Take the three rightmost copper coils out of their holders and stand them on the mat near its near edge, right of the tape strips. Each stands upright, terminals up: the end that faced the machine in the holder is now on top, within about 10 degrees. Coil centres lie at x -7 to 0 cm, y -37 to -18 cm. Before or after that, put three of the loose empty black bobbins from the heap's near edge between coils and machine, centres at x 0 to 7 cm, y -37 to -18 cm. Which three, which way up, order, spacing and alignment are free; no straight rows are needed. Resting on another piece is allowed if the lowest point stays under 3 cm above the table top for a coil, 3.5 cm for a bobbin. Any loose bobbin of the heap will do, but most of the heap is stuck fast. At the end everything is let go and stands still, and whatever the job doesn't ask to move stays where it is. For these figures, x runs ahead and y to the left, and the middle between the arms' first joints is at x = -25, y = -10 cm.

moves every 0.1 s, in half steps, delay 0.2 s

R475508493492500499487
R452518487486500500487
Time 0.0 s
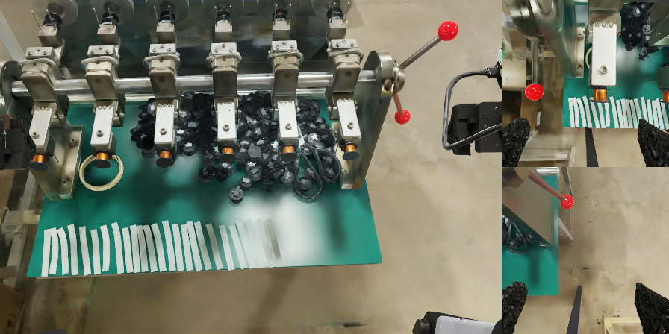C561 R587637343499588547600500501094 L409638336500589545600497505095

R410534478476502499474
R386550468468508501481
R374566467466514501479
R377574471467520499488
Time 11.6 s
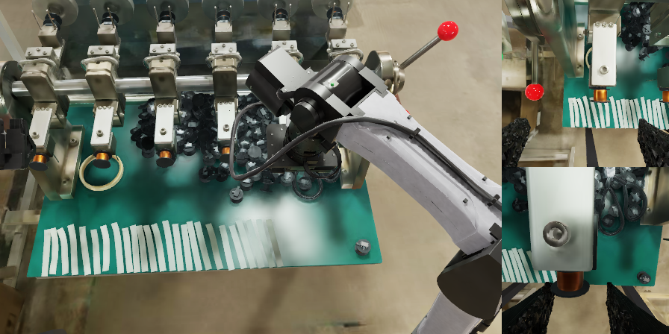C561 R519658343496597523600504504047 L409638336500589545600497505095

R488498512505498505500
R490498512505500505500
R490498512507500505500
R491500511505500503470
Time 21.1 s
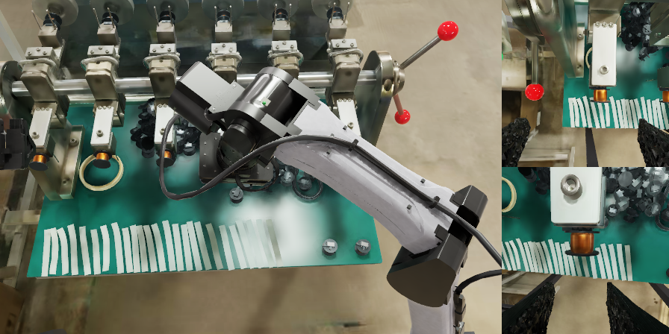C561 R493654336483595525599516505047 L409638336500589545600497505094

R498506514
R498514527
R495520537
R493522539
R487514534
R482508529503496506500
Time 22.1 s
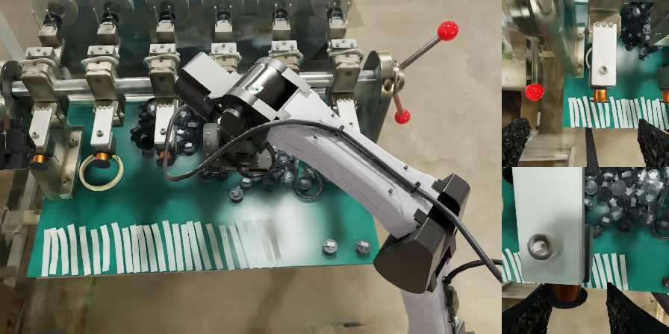C561 R494659343487596524599513503047 L409638336500589545600497505094

R485496508503498508500
R485496508503498508500
R489496506503498506470
R493498505503500504470
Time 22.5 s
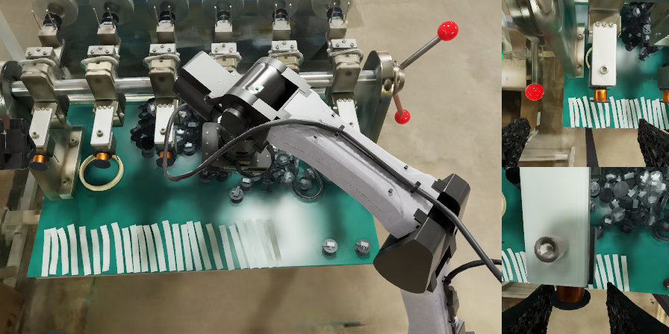C561 R493658343485596524599514504047 L409638336500589545600497505094

R496500503502500502484
R500500502502500500492
R500500502502500500492
R500500502502500500492
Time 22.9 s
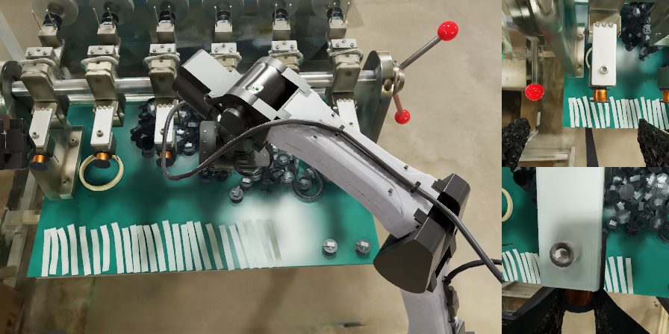C561 R492658343483596524599516505026 L409638336500589545600497505094

R500500488
R500500474502502502490
R503500461
R505500451500502498490
R508500454
R507498461494502499490
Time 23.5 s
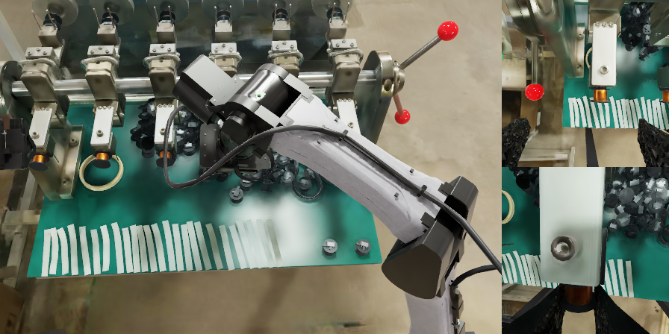C561 R492658342483594528598516506026 L409638336500589545600497505094

R510490472494504501490
R511484480
R511482480
R511482480
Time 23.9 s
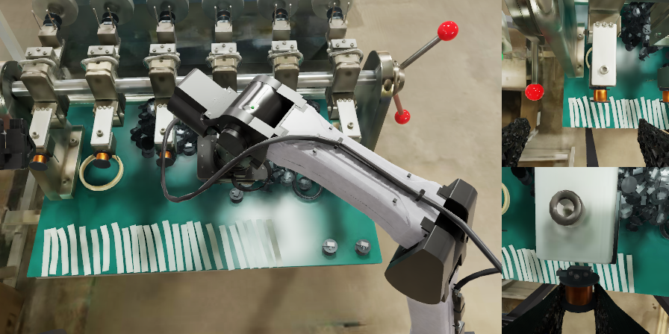C561 R491661340484595526599515506026 L409638336500589545600497505094

R511482480
R510484482
R508490487
R503498492
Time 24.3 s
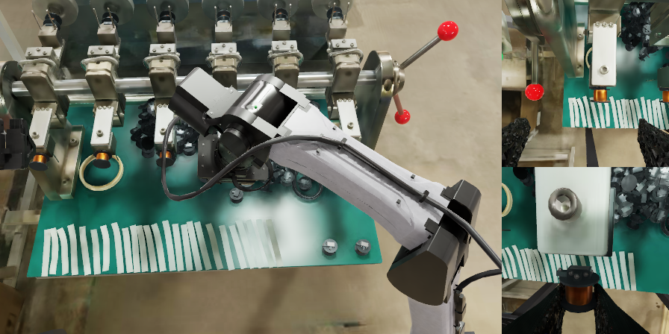C561 R492659338483595526598517504025 L409638336500589545600497505094

hold
hold
hold
hold
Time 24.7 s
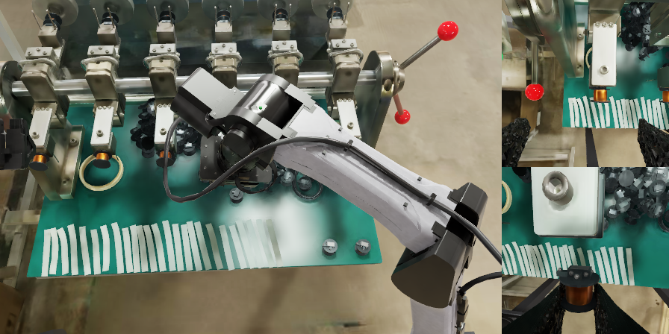C561 R492658337483595525599516504025 L409638336500589545600497505094

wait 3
R504518487506500499490
R510536472512500500490
R542564468542504498490
R560570481575510504490
R576562509604516509490
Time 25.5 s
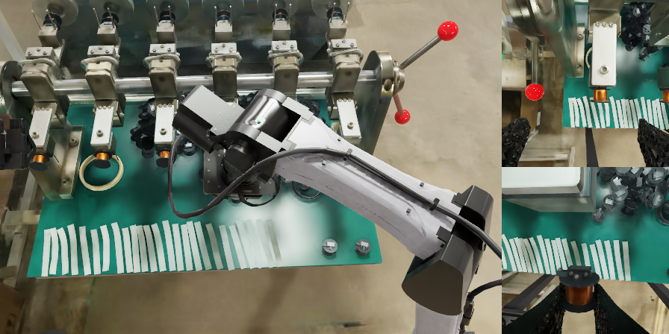C561 R497666330488596525599511506025 L409638336500589545600497505094

R572544538624520519490
R568540553627522525490
R570542549623524525490
R556550541600520524490
